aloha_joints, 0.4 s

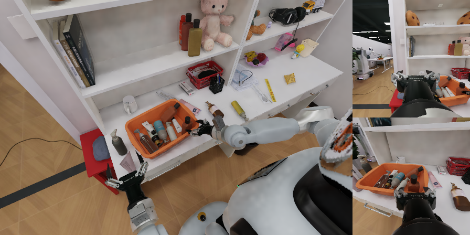R joints -37 39 -40 120 71 -14 54, 493 -118 122, 81 17 -56, 20 -98 -1, 85. L joints 113 -79 -52 -144 -22 15 7, 408 274 332, 99 -9 -6, -9 -100 -1, 102. Camera 86 246 895, 51 -33 -79, -55 -84 0
[1.967, -1.383, -0.911, -2.507, -0.382, 0.267, 0.123, 1.00, -0.646, 0.680, -0.696, 2.097, 1.241, -0.248, 0.936, 0.84]

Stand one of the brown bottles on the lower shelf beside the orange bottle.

[1.967, -1.383, -0.911, -2.507, -0.382, 0.267, 0.123, 1.00, -0.623, 0.733, -0.701, 1.999, 1.231, -0.252, 0.891, 0.85]
